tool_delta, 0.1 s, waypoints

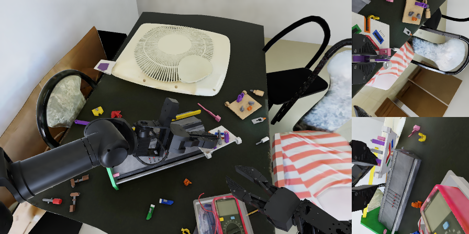R 171 573 195, -57 43 70, -72 16 -68, 36. L 125 574 313, 87 45 20, 40 -41 -82, 11. Camera 750, 0 82 58, 100 0 0

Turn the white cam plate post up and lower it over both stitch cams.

R494504506490505490501 L479498462506501507489
